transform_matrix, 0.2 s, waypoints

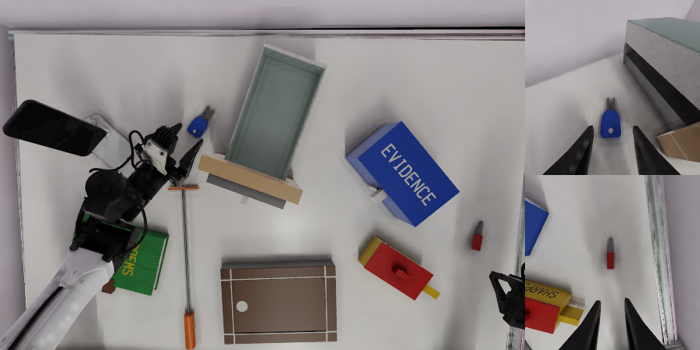R 300 -436 92, 23 -4 -97, -24 -97 -1, 32. L 568 172 42, 73 -54 -43, -60 -80 -1, 50. Camera 537 8 599, -8 2 -100, 0 -100 -2
right matrix: 0.945 -0.236 0.226 0.300 -0.232 -0.972 -0.044 -0.436 0.230 -0.010 -0.973 0.092; gripper: 0.032
left matrix: 0.340 -0.599 0.725 0.568 -0.266 -0.801 -0.537 0.172 0.902 -0.010 -0.431 0.042; gripper: 0.050

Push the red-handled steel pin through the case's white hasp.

right matrix: 0.827 -0.249 0.505 0.317 -0.220 -0.968 -0.118 -0.437 0.518 -0.014 -0.855 0.099
left matrix: 0.339 -0.600 0.724 0.568 -0.267 -0.800 -0.538 0.172 0.902 -0.011 -0.432 0.042
